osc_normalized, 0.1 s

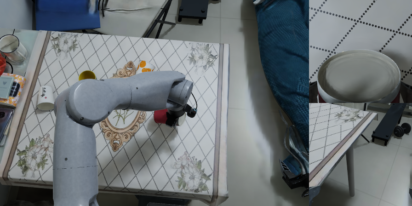R 258 -404 209, 78 29 -55, 36 -93 2, 81. L 404 -16 96, -4 -11 -99, -94 35 0, 70. Camera 92 44 1095, 34 3 -94, 8 -100 0

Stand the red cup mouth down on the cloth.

[0.000, 0.000, 0.000, 0.000, 0.000, 0.000, -0.96, -0.043, -0.021, 0.016, -0.107, 0.030, -0.003, -0.53]
